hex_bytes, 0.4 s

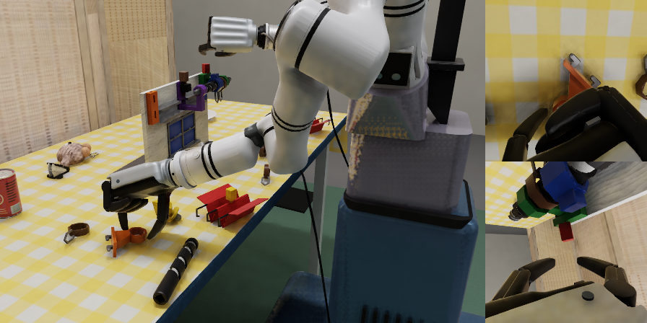R -82 126 1121, -52 51 69, -85 -20 -49, 26, tips -7 75 133, -5 124 139, -14 89 85, -32 88 81, -51 93 79. L -182 375 642, -12 99 -5, -91 -9 41, 42, tips 13 64 135, 15 127 142, 20 86 84, 37 87 77, 55 94 72. Camera 391, 0 35 93, 100 0 0

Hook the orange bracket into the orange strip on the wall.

800800800800800800AFC8008008008008008008008008008008008008008008008038038428068087FBFFF7FF8317F78027D17F3800800800800800800800800800
